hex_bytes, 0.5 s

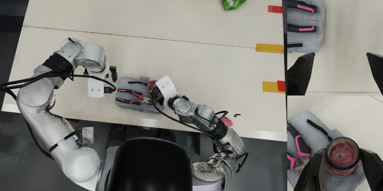R 52 657 173, -47 62 63, 80 1 60, 42. L -137 619 191, 0 100 -7, -100 0 5, 67. Camera 755, 1 98 21, 100 -1 0

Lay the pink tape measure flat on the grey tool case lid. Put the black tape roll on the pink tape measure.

7847F58438008008009AC8008008008008008002D7
